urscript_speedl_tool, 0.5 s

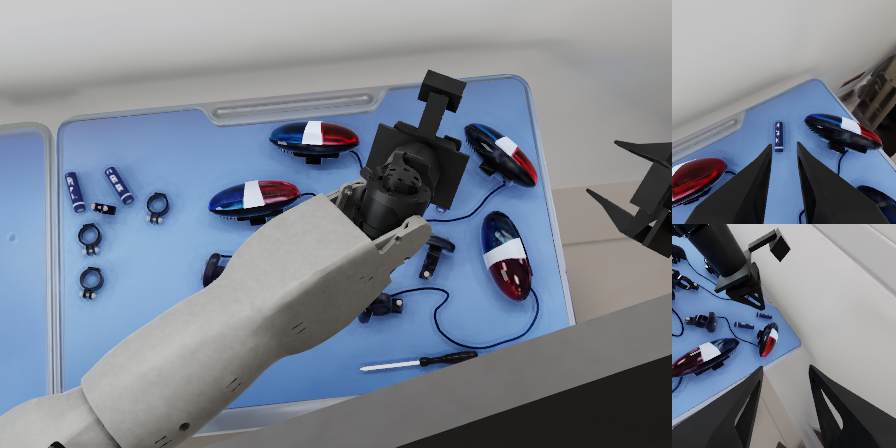R 293 831 324, -62 47 63, 47 -42 77, 55. L 109 902 389, 27 71 65, 93 -1 -38, 29. Camera 964, 0 95 30, 100 0 0

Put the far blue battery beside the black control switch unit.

speedl(in_tool([0.002, -0.001, 0.000, 0.01, 0.01, 0.00]), a=5) # right
rq_move(96) # right
speedl(in_tool([-0.017, -0.019, 0.055, 0.02, 0.02, -0.03]), a=5) # left
rq_move(171) # left
